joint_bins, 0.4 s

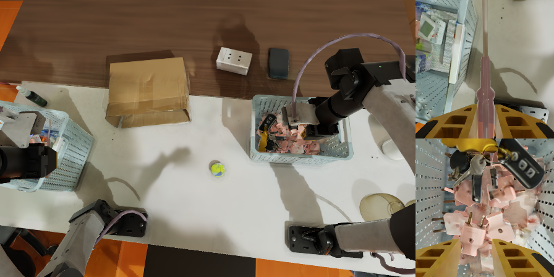R joints 9 97 80 -73 -13 -89, 294 -224 131, -4 24 -97, 99 14 -1, 26. L joints 36 58 76 -94 5 29, 133 389 247, 25 8 -96, 12 -99 -5, 12. Camera 53 0 719, 31 6 -95, 8 -100 -4

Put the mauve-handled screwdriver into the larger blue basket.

129 129 128 127 127 128 67 167 172 152 128 129 180 0
